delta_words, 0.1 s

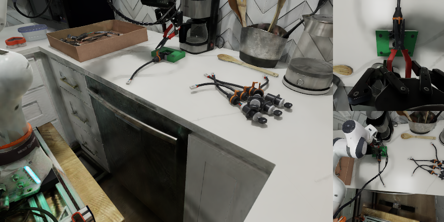R 14 274 1029, 9 99 13, -78 -1 63, 63. Camera 392, -1 58 81, 100 2 0

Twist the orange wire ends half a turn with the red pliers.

R left 9 down 13 near 9 tipaway 0 close 1
